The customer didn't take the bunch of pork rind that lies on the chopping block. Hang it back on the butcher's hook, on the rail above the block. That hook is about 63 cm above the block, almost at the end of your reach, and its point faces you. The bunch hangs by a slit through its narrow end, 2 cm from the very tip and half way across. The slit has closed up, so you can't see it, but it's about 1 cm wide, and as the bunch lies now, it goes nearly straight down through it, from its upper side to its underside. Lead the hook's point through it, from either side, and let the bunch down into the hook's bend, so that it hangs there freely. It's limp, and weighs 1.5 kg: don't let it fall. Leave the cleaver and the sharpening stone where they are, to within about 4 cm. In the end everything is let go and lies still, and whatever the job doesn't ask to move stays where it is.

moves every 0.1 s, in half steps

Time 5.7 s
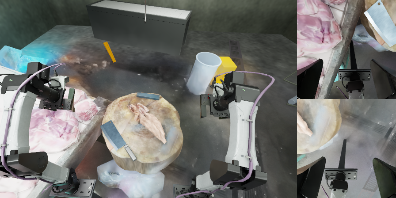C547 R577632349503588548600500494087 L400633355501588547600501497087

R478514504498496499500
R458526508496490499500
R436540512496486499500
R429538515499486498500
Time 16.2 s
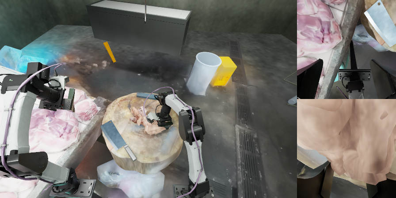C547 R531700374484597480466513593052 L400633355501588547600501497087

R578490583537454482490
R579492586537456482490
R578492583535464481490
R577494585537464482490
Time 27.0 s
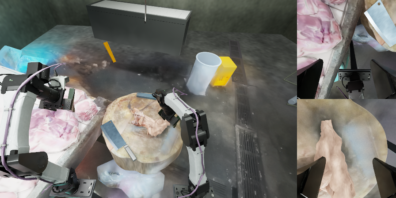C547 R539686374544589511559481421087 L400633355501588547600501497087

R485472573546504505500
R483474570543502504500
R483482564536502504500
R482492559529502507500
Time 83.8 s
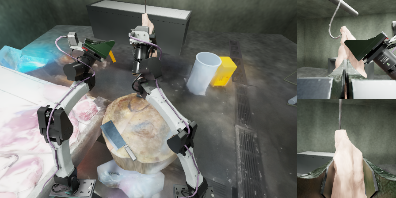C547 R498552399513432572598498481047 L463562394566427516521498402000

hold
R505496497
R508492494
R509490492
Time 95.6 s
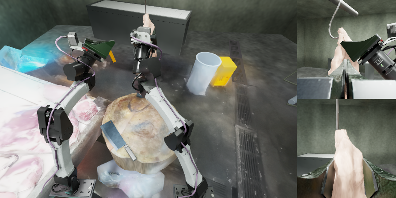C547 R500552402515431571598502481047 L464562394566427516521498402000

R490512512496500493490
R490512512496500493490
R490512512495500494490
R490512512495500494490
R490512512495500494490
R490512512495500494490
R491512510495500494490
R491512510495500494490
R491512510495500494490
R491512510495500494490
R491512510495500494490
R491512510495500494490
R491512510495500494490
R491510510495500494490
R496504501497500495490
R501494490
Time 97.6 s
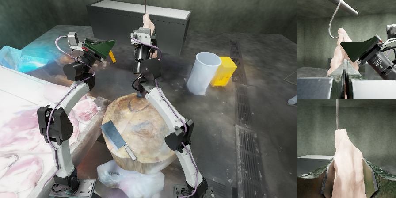C547 R500552402515430570598502481046 L464562394566427516521498402000

R513466464
R515466465
R516466467
R516466467
R516466467
R515466465
R518468468
R518468468
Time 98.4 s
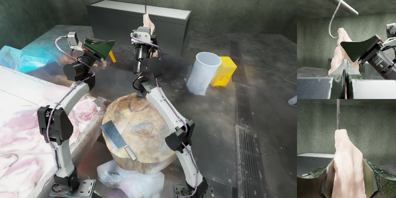C547 R500552402514431571598500481046 L464562394566427516521498402000

R518468468
R518468468
R516470467505500506490
R515470469507500506490
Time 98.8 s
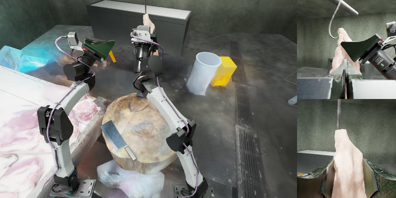C547 R500553402512433573598497481046 L464562394566427516521498402000

R517470470508500509490
R522466469511500512490
R526464470513502512490
R529464471513502512490
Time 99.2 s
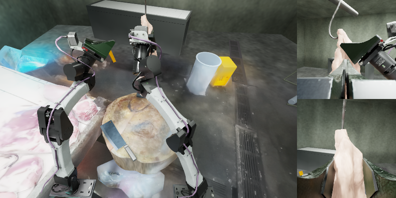C547 R498553402511434575598495482046 L464562394566427516521498402000

R500500500500500500490
hold
hold
hold
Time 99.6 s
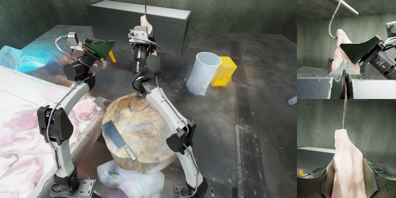C547 R498554402510435575598494482046 L464562394566427516521498402000

R502496499
R504496499
R504498501
R505500504
R507500506
R507502511
R506504514
R504506516
R503508518
R502510521
R502508521
R503508520
R503510520
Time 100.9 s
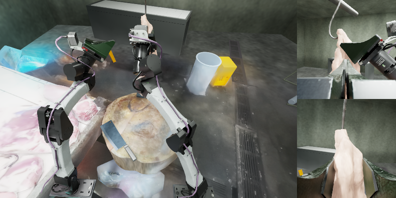C547 R498553402510435576598494482046 L464562394566427516521498402000

R498512520
R498514520
R498512520
R496514520
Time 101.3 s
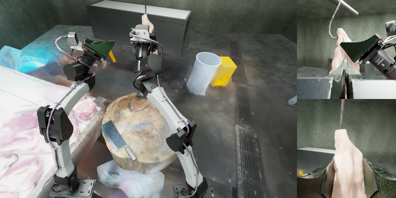C547 R499553403510435575598495482046 L464562394566427516521498402000

R492516519
R493516517
R494516515
R494516515
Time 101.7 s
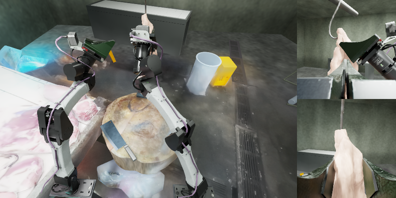C547 R499553403511433574598497483046 L464562394566427516521498402000

R494516513
R494516513
R494516513495502496490
R494516513495502496490
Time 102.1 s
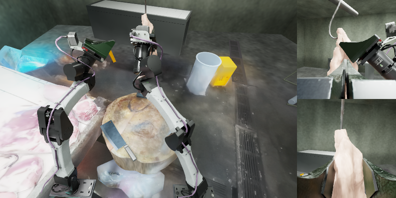C547 R499553403511433573598497483046 L464562394566427516521498402000

R495514511495502496490
R495514511495502496490
R495514511495502496490
R495514511495502496490
R495514511495500496490
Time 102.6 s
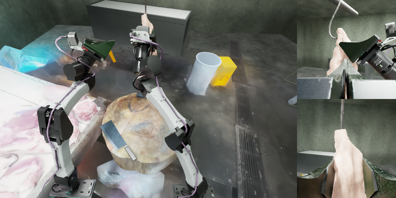C547 R498553403511432573598498483046 L464562394566427516521498402000

R495514511493500496490
R495514511493500496490
R495514511493500496490
R495514509493502496490
R495514509495502496490
R495514509495502496490
R495514509495500496490
R497516512495500496490
R496516513493500496490
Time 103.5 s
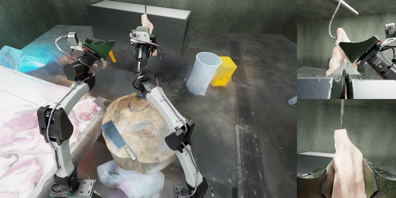C547 R498553404511431572599498483046 L464562394566427516521498402000

R497520516490502497490
R496522520490502497490
R501522519492504500490
R507504506500502506490
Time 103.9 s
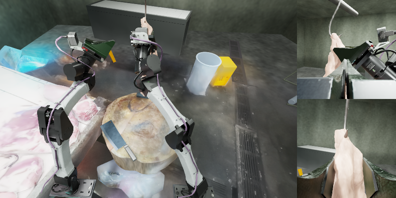C547 R498557409507435575598491483046 L464562394566427516521498402000

R501492488503500509490
R501492488503500509490
R502492486503500509490
R502492486503500509490
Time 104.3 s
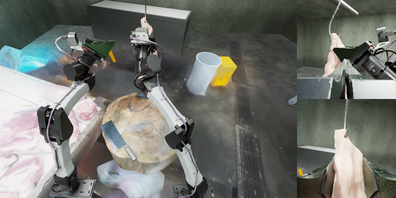C547 R498557409507435575598491483046 L464562394566427516521498402000

R501492488503502509490
R502492486503502509490
R502492486503502509490
R502492486502500507490
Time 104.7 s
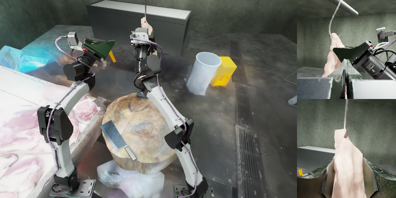C547 R498557409508434575598492483046 L464562394566427516521498402000

R504492487502500507490
R505492489502502507490
R507492490502502507490
R509492490502502507490
R509492490502502507490
R510494495502502507490
R511496499502502507490
R510498501502502507490
R511502505503502505490
R511506505
R511510505
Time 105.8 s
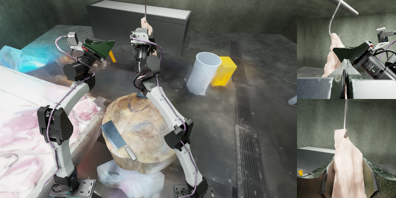C547 R498557409509434574598494483046 L464562394566427516521498402000

R509514505
R509518505
R510518507492504500490
R512516508487504500490
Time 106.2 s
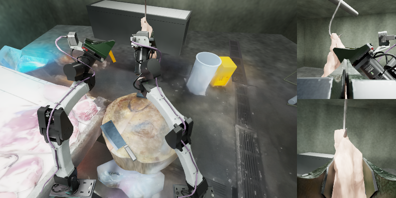C547 R498557408508430571599496484046 L464562394566427516521498402000

R512516510487506500490
R512516510487506500490
R512516510485506500490
R512516510487506500490
R512516510485506500490
R512516510485506500490
R512516510485506500490
R512516510485506500490
R512516510485506500490
R512518510485506500490
R512518510485506500490
R512518510485506500540
R512518510485506500540
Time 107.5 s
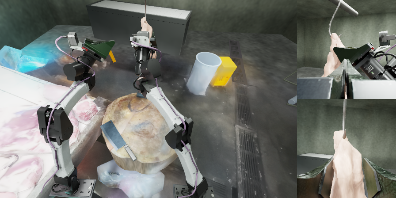C547 R498557408509429570599497484051 L464562394566427516521498402000

R511520512485506500535
R489550536476504491500
R461588570466504482500
R442610591459502475500
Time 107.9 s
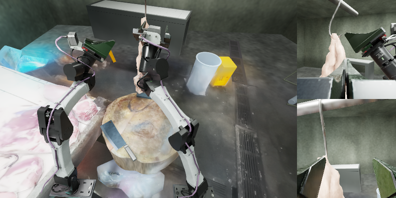C547 R507547399519424563598509482087 L464562394566427516521498402000

R442600585464500475500
R447586574468500476500
R455572541475498480500
R459566513477500481500
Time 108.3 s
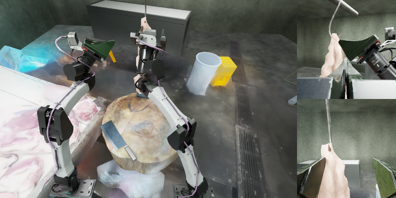C547 R504552403516427566598506483087 L464562394566427516521498402000

R462574487477500481500
R465576465476504482500
R475564457480506484500
R497534432492508491500
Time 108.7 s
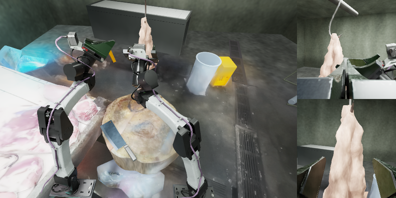C547 R495569402508436576599494485087 L464562394566427516521498402000

R525484401506506502500
R547442383516506511500
R555416397521504514500
R551424413519504514500
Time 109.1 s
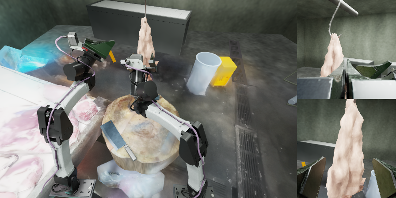C547 R493576393506438578598491484087 L464562394566427516521498402000

R540444435514504508500
R528464440509504505500
R525464443509502505500
R528460441509502505500
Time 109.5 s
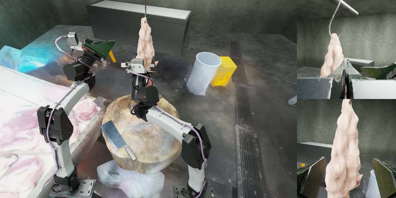C547 R495577388508437577598492484087 L464562394566427516521498402000

R534450441511502505500
R534448441511504505500
R533450443511502505500
R530454446509502505500
